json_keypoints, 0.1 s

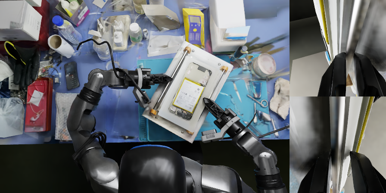R 200 -147 150, 73 59 -34, 19 30 94, 18. L 274 -33 149, 1 -94 -34, 16 34 -93, 8. Camera 145 -12 847, 11 8 -99, -3 -100 -8
{"right": {"points": [111.9, -217.7, 189.8, 196.4, -152.5, 131.8, 203.6, -141.3, 167.2]}, "left": {"points": [273.3, 79.9, 190.1, 276.3, -28.2, 136.1, 271.8, -37.7, 162.3]}}

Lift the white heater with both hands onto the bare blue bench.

{"right": {"points": [114.2, -212.8, 200.0, 201.1, -139.6, 160.1, 203.3, -134.5, 179.3]}, "left": {"points": [271.4, 73.3, 206.2, 270.2, -40.6, 167.2, 266.5, -45.4, 186.3]}}
